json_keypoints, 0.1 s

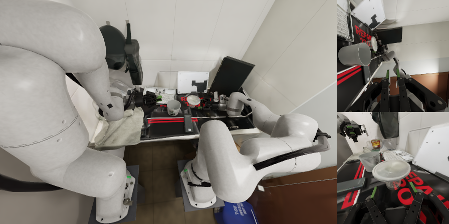R 530 -380 43, 33 92 -20, 94 -34 1, 88. L 428 -36 222, 17 -98 -3, 1 -3 100, 22. Camera -102 -7 719, 63 -11 -77, -11 -99 5
{"right": {"points": [489.8, -490.8, 66.6, 479.2, -361.9, 42.6, 580.4, -398.4, 43.2]}, "left": {"points": [407.5, 81.8, 226.0, 428.5, -36.9, 243.3, 428.2, -35.7, 201.5]}}

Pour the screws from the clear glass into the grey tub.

{"right": {"points": [496.7, -474.1, 63.0, 486.3, -345.4, 38.1, 587.4, -382.0, 38.6]}, "left": {"points": [407.5, 82.0, 226.0, 428.4, -36.7, 243.4, 428.1, -35.5, 201.4]}}
